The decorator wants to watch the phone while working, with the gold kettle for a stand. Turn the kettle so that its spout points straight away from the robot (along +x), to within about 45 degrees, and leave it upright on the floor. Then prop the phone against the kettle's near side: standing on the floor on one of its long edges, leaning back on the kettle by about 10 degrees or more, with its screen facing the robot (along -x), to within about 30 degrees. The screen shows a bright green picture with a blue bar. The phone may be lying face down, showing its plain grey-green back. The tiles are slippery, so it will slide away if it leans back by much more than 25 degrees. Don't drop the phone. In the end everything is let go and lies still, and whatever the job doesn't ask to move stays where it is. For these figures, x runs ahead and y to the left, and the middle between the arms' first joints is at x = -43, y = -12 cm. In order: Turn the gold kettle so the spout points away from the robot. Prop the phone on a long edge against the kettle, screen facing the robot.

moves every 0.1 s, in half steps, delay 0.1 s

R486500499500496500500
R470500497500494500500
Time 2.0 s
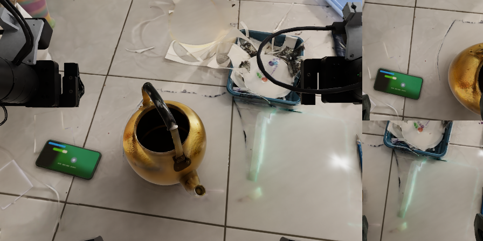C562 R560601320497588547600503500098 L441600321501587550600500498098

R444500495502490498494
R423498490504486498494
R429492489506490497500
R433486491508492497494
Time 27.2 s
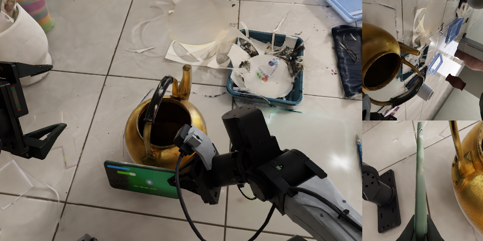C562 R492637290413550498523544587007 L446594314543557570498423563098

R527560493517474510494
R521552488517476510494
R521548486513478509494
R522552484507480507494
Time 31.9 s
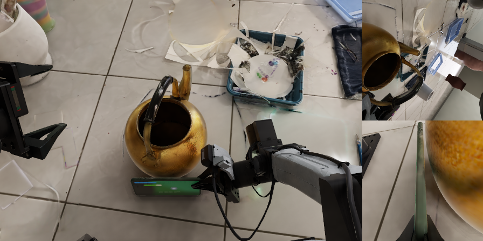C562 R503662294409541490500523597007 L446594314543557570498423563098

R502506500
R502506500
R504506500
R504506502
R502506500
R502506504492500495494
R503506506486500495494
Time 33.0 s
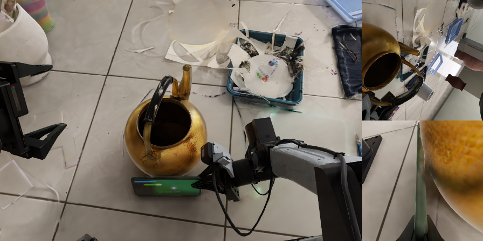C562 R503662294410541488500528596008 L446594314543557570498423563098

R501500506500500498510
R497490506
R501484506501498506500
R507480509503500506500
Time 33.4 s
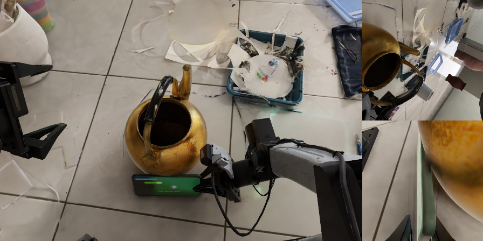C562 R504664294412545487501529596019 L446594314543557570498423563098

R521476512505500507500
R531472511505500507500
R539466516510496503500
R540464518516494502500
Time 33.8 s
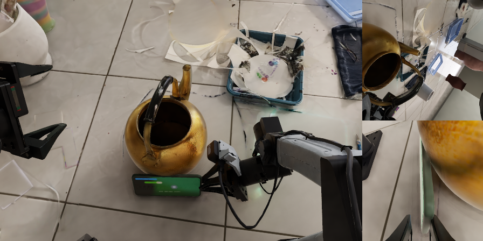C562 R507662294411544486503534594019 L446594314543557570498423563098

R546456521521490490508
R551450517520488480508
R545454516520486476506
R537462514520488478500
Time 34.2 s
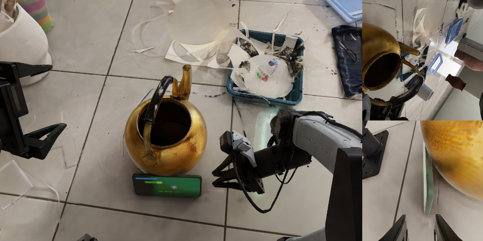C562 R515653295414549483502536593027 L446594314543557570498423563098

R523480508515492485500
R514492505513496491500
R506494503508498497500
R504490504508500499500
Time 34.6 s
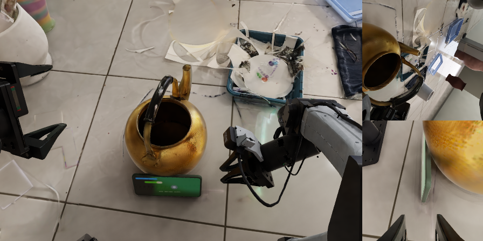C562 R519651296419556482500531595028 L446594314543557570498423563098

R502490504508500501500
R502488504506500501500
R500490504
R500494504
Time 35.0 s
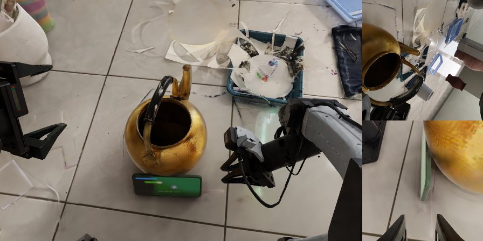C562 R519650296420557483500529596028 L446594314543557570498423563098

R500496502
hold
hold
hold
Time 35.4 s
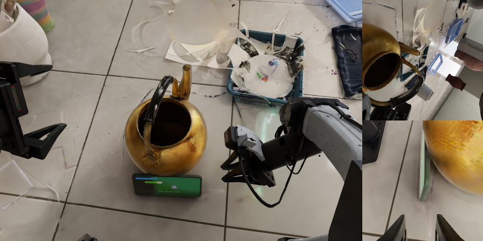C562 R519650297420557483500528596028 L446594314543557570498423563098

hold
hold
hold
hold
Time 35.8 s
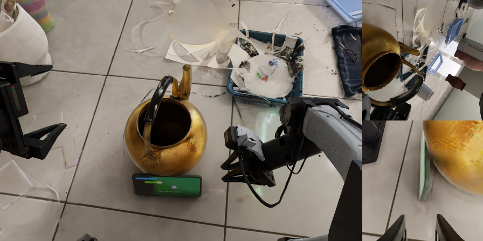C562 R519650297420557483500528596028 L446594314543557570498423563098

hold
hold
hold
hold
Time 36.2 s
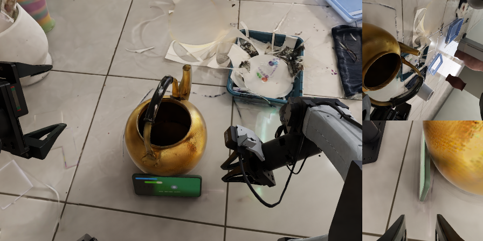C562 R519650297420557483500528596028 L446594314543557570498423563098

done
